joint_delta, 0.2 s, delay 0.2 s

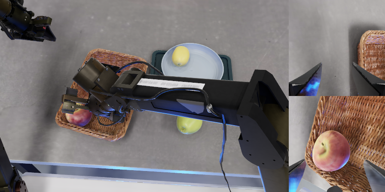R joints 65 117 91 -28 2 59, 241 169 96, 26 50 -82, 12 -86 -49, 84. L joints 12 117 107 -67 25 18, 446 317 143, 25 -39 -89, -22 -91 34, 43. Camera -109 2 720, 54 3 -84, 5 -100 0

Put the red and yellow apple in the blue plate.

R500556527535499499501 L500500500500500500499
